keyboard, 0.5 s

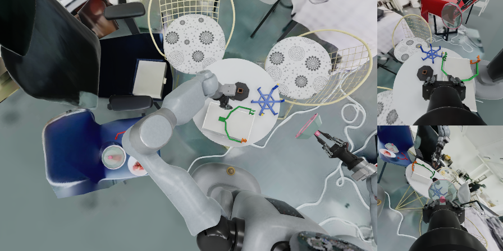R 593 942 77, -47 50 72, 40 -61 68, 24. L 220 1011 232, 53 85 -8, -17 2 -98, 42. Camera 1141, 0 99 12, 100 0 0

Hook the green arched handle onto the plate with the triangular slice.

R> x24 L> a40 f8 s34 e4 l1
